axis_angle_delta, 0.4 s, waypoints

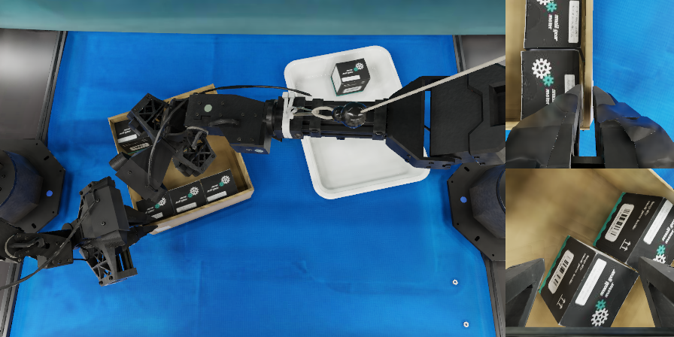R 89 176 61, 11 48 -87, 54 71 46, 68. L -61 175 78, 24 -61 -76, -94 -35 -1, 6. Camera -137 -4 687, 28 1 -96, 3 -100 -1

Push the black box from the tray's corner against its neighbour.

right position: 0.5 -0.2 0.8; rotation: 0.48 -0.88 0.03 0.7; gripper: 7.0
left position: 0.0 0.0 0.0; rotation: -0.41 -0.84 -0.36 0.1; gripper: 0.2
